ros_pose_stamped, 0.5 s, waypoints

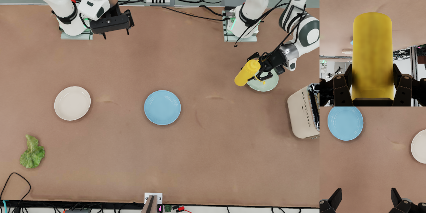R 345 -153 396, 0 0 -100, 24 -97 0, 88. L 394 441 176, 36 -83 -43, 92 40 0, 62. Camera 861 29 1058, -32 -1 -95, -2 100 0
right_pose: {position: {x: 0.3454, y: -0.1527, z: 0.3956}, orientation: {x: -0.993, y: -0.120, z: 0.001, w: 0.002}}
right_gripper: {position: 0.0878}
left_pose: {position: {x: 0.3945, y: 0.4414, z: 0.1760}, orientation: {x: 0.463, y: 0.706, z: -0.295, w: 0.448}}
left_gripper: {position: 0.0617}

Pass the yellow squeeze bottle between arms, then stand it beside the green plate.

right_pose: {position: {x: 0.3450, y: -0.1524, z: 0.3955}, orientation: {x: -0.993, y: -0.120, z: 0.002, w: 0.001}}
right_gripper: {position: 0.0884}
left_pose: {position: {x: 0.3936, y: 0.4617, z: 0.1049}, orientation: {x: 0.474, y: 0.697, z: -0.304, w: 0.444}}
left_gripper: {position: 0.0212}
